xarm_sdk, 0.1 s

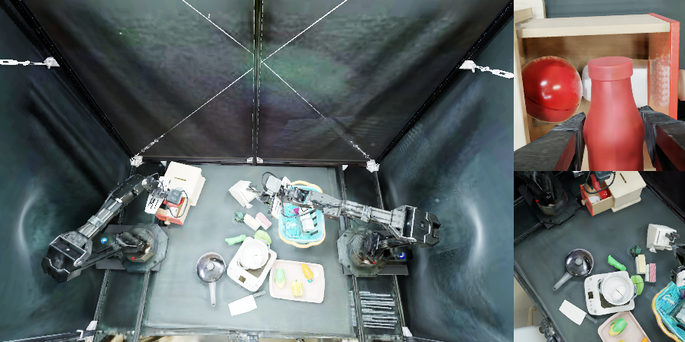R 147 -23 263, 25 76 -59, -95 32 1, 0. L 154 349 148, -5 -22 -97, -97 23 0, 26. Camera -223 -1 1229, 45 -1 -89, 2 -100 2
right.set_servo_cartesian([147.1, -23.4, 262.8, 179.2, 53.6, -109.1])
right.set_gripper_position(0)
left.set_servo_cartesian([154.5, 349.4, 148.0, -179.8, -13.0, -103.1])
left.set_gripper_position(349)

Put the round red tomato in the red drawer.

right.set_servo_cartesian([147.1, -23.5, 262.7, 179.2, 53.5, -109.2])
right.set_gripper_position(7)
left.set_servo_cartesian([158.3, 355.3, 148.7, -180.4, -13.3, -102.7])
left.set_gripper_position(0)
